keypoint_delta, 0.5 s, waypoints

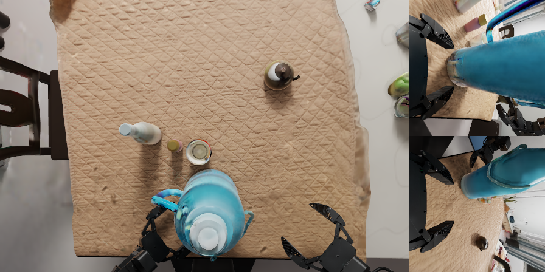R 209 735 -190, -62 59 52, 64 1 76, 105. L -74 821 -206, 70 48 54, 61 0 -79, 105. Camera 855, -3 100 4, 100 3 0

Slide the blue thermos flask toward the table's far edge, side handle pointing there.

R525512518498497491487495499 L519502515500500502499500501
